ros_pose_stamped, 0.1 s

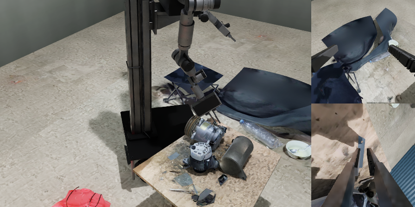R 284 -224 37, 50 -27 -82, 84 -4 53, 12. L 585 399 285, 73 2 -68, 1 -100 -3, 92. Base. Camera -390 -1744 1281, 16 81 -56, 98 -19 0
right_pose: {position: {x: 0.2843, y: -0.2241, z: 0.0374}, orientation: {x: 0.715, y: 0.632, z: 0.103, w: 0.282}}
right_gripper: {position: 0.0122}
left_pose: {position: {x: 0.5855, y: 0.3989, z: 0.2848}, orientation: {x: -0.917, y: 0.002, z: -0.400, w: 0.013}}
left_gripper: {position: 0.0920}
base: {forward: 0.0000, left: 0.0000, turn_left: 0.000}

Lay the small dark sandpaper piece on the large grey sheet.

right_pose: {position: {x: 0.2820, y: -0.2248, z: 0.0575}, orientation: {x: 0.714, y: 0.633, z: 0.102, w: 0.283}}
right_gripper: {position: 0.0127}
left_pose: {position: {x: 0.5855, y: 0.3988, z: 0.2849}, orientation: {x: -0.916, y: 0.002, z: -0.400, w: 0.013}}
base: {forward: -0.0001, left: -0.0001, turn_left: 0.000}
